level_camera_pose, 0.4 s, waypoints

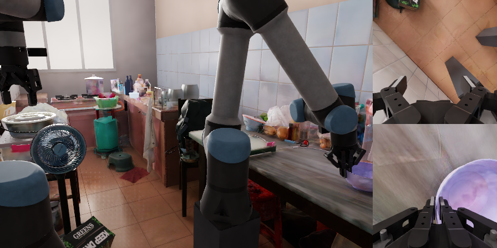R 545 373 798, 20 98 -1, 98 -20 -5, 6. L -483 122 726, -1 100 1, 97 1 -26, 85. Camera 430, 0 25 97, 100 0 0
R636593450520598499598480495006 L379530431499600501597501474085

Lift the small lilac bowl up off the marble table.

R636587450520598499598480495000
